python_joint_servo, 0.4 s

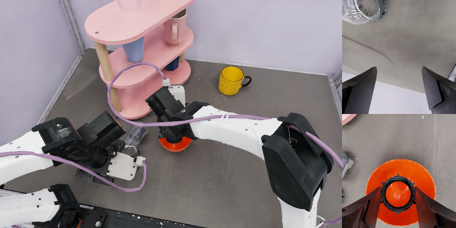R joints 57 114 85 -28 27 33, 312 55 80, 63 16 -76, 26 -97 1, 50. L joints -42 51 40 -64 -10 55, 152 252 105, 30 -4 -95, -95 8 -30, 69. Camera -119 -18 749, 59 11 -80, 18 -98 -1
right.servo_j([0.989, 1.989, 1.476, -0.486, 0.474, 0.579])
right.gripper.move(0.050)
left.servo_j([-0.728, 0.890, 0.699, -1.116, -0.173, 0.958])
left.gripper.move(0.069)

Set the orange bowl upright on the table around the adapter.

right.servo_j([0.979, 2.011, 1.418, -0.396, 0.466, 0.571])
right.gripper.move(0.009)
left.gripper.move(0.070)
